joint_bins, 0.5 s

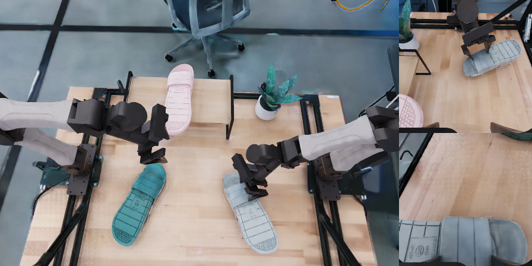R joints 1 82 39 -9 -22 -3, -79 -154 78, -41 54 -73, 91 32 -27, 67. L joints 1 71 73 -42 0 -1, -8 124 278, -2 -77 -64, -100 1 1, 74. Camera -314 23 1041, 43 0 -90, 2 -100 1

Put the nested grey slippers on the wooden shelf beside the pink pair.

128 128 128 128 128 128 155 128 128 128 128 128 128 254
